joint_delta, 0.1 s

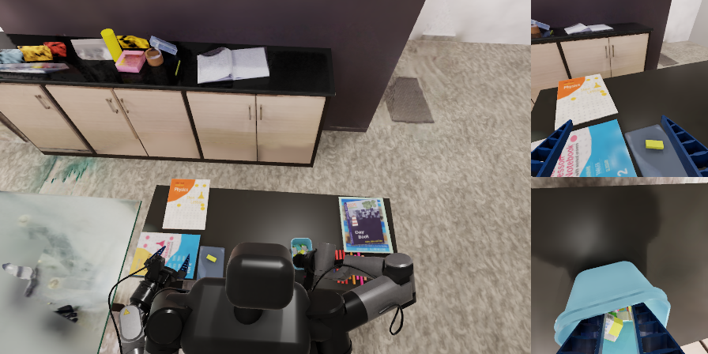R joints -54 -77 87 -126 142 -45 -3, 295 -196 33, 26 20 -94, 1 98 21, 25. L joints 53 13 27 -134 -68 -42 -9, 247 312 206, 93 -27 -26, -28 -96 1, 101. Camera -110 -42 1379, 53 1 -85, 5 -100 1

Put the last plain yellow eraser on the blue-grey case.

R502506501509502503500499
